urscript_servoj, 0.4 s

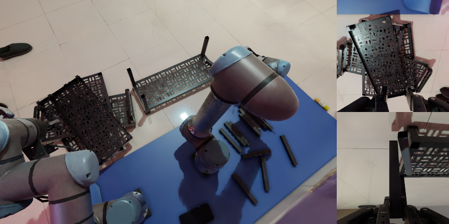R joints 6 -78 122 -138 -31 -80, 413 -664 198, 86 5 -51, -3 100 6, 22. L joints 71 -126 112 -102 -80 -15, 377 290 421, 45 2 -89, 1 100 3, 36. Camera -2 24 1003, 34 -20 -92, -51 -86 0
servoj([0.1052, -1.3663, 2.1377, -2.4152, -0.5423, -1.3989]) # right
rq_move(192) # right
servoj([1.2408, -2.1906, 1.9625, -1.7795, -1.4032, -0.2575]) # left
rq_move(150) # left

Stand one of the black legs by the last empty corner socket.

servoj([0.1059, -1.3598, 2.1546, -2.4491, -0.5349, -1.3965]) # right
rq_move(254) # right
rq_move(149) # left
